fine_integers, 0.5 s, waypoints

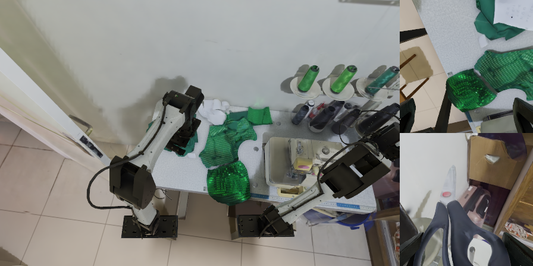R 291 -747 242, 27 -88 -39, -96 -29 1, 74. L 276 84 290, 0 1 -100, 90 -43 -1, 98. Camera -81 30 1048, 46 0 -89, -1 -100 0
29095,-74718,24177,17559,-12882,11551,7399,27578,8359,29024,-26482,-16733,-71,9765

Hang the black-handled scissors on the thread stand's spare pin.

29577,-74758,17397,19019,-13013,9661,5797,27593,8351,29024,-26481,-16732,-69,9820
